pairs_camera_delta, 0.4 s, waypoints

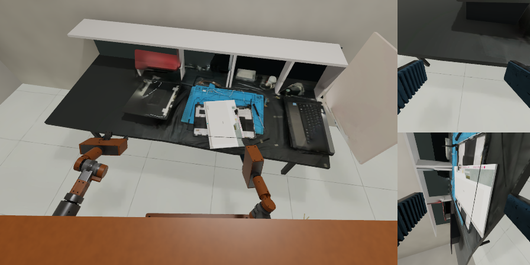R 206 74 865, -9 -58 81, 4 81 59, 88. L -394 26 902, -1 -27 96, 100 3 2, 88. Base. Camera 837, 1 -57 -82

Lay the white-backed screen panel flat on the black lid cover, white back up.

done
